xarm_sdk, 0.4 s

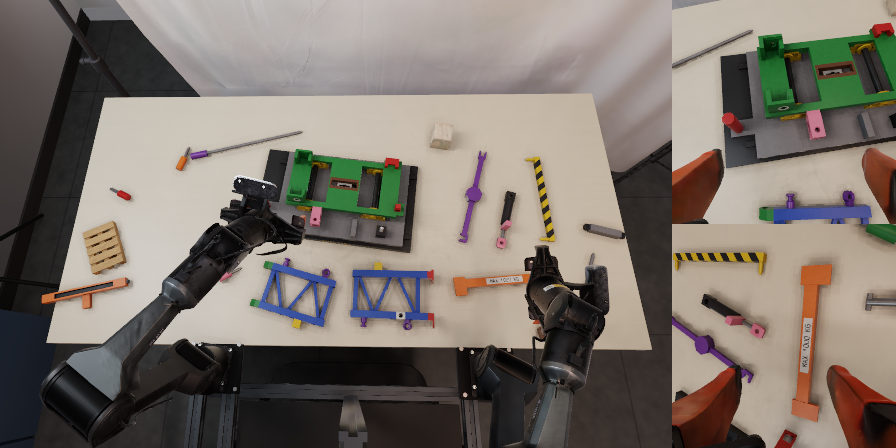R 170 -375 167, 43 -19 -88, -90 -12 -41, 66. L 291 145 212, 56 -21 -80, -29 -96 5, 98. Camera 2 -3 980, 33 3 -94, 2 -100 -3
right.set_servo_cartesian([169.9, -374.5, 167.4, -154.9, -12.8, -88.2])
right.set_gripper_position(561)
left.set_servo_cartesian([291.5, 145.0, 212.3, 176.5, -36.6, -14.6])
left.set_gripper_position(834)

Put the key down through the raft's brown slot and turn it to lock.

right.set_servo_cartesian([126.6, -413.8, 114.0, -165.1, 0.5, -126.9])
left.set_servo_cartesian([239.5, 206.6, 269.6, 178.1, -52.4, -17.2])
left.set_gripper_position(844)
